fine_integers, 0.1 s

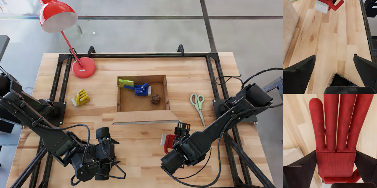R -166 -157 89, 22 2 -98, -95 23 -21, 60. L -206 99 136, 5 -69 -72, -100 -6 -1, 66. Camera -253 8 834, 40 -2 -92, -2 -100 1
-16631,-15737,8859,-18379,23069,-1782,6005,-20576,9935,13564,18309,-17350,7539,6609

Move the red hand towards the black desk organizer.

-18081,-12340,7089,-20432,22625,-1344,1957,-20588,9922,13572,18302,-17379,7533,6624
